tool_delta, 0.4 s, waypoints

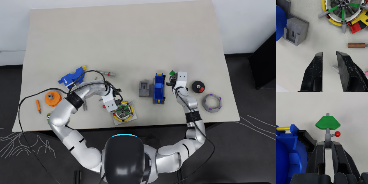R 179 972 415, -13 62 77, 98 18 3, 9. L -109 901 313, 31 94 17, -90 35 -27, 18. Camera 1051, -1 94 34, 100 1 0

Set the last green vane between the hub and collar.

R502335433553519512491 L462477450554496527501
